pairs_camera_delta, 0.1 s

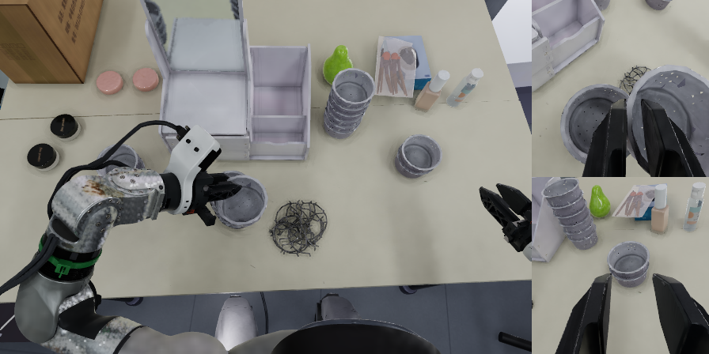R 347 21 554, -29 -68 67, 95 -15 26, 29. L -49 12 553, 70 -6 71, 61 58 -54, 10. Camera 694, 0 -37 -93

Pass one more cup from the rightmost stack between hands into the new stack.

R: position x=+19 y=+2 z=-2 rotation rx=+0.0 ry=+0.3 rz=+0.7 grip=+1 | L: position x=-4 y=-1 z=+2 rotation rx=-0.4 ry=-0.7 rz=-0.4 grip=-10
